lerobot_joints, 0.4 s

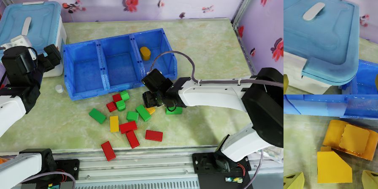R joints 46 90 44 -18 16 27, 266 -90 30, 49 13 -86, 28 -96 1, 59. L joints -2 63 34 9 -14 -19, 368 334 198, 92 22 -33, 30 -93 22, 93. Camera -106 -15 707, 50 -2 -87, -5 -100 0
{"right_j1.pos": 46.4, "right_j2.pos": 89.8, "right_j3.pos": 44.1, "right_j4.pos": -17.6, "right_j5.pos": 15.9, "right_j6.pos": 26.7, "right_grip.pos": 63, "left_j1.pos": -1.8, "left_j2.pos": 62.7, "left_j3.pos": 33.8, "left_j4.pos": 9.4, "left_j5.pos": -14.3, "left_j6.pos": -19.0, "left_grip.pos": 100}

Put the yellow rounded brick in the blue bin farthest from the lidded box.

{"right_j1.pos": 46.1, "right_j2.pos": 90.0, "right_j3.pos": 44.2, "right_j4.pos": -17.7, "right_j5.pos": 15.9, "right_j6.pos": 26.8, "right_grip.pos": 64, "left_j1.pos": -1.8, "left_j2.pos": 62.7, "left_j3.pos": 33.8, "left_j4.pos": 9.4, "left_j5.pos": -14.3, "left_j6.pos": -19.0, "left_grip.pos": 100}
